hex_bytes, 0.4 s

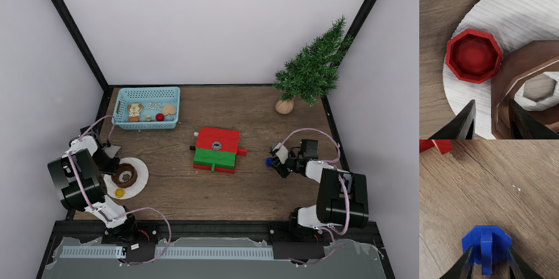R 250 925 449, -49 73 47, 69 0 73, 28. L -429 913 404, 0 100 -1, 99 0 -17, 28. Camera 952, -2 85 52, 100 2 0

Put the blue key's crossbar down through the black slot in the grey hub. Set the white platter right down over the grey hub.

7FE8088028097FB803B257F37FB8078077EE7FDB50
